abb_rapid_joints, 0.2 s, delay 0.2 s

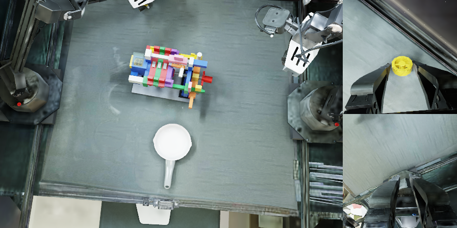R joints -24 -35 27 1 91 3, 71 -288 266, 5 12 -99, 90 -43 -1, 16. L joints 38 39 -15 25 68 -103, 367 123 22, 30 26 -92, 65 -76 0, 38. Camera -272 -11 1031, 23 1 -97, 7 -100 0
T_ROB_R: MoveAbsJ [-23.8,-35.4,26.6,0.9,90.9,2.6], vmax, fine, tool0;
T_ROB_R: g_MoveTo 15.7;
T_ROB_L: MoveAbsJ [37.6,39.0,-14.6,25.2,67.9,-103.5], vmax, fine, tool0;
T_ROB_L: g_MoveTo 37.6;

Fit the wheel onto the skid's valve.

T_ROB_L: MoveAbsJ [37.6,38.9,-14.9,25.2,68.4,-103.3], vmax, fine, tool0;
T_ROB_L: g_MoveTo 0.0;
